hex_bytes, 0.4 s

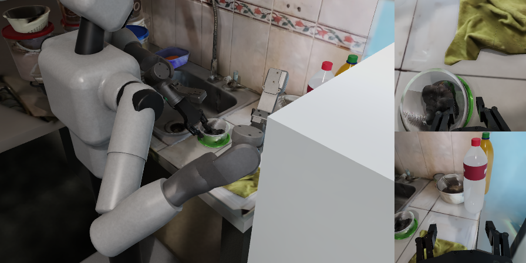R 195 483 741, 42 27 86, 89 2 -45, 72. L 23 726 1015, 62 75 -24, -56 21 -80, 33. Camera 949, 0 58 81, 100 0 0

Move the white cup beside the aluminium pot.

8008008008008008000007EA80583B8008008008EB
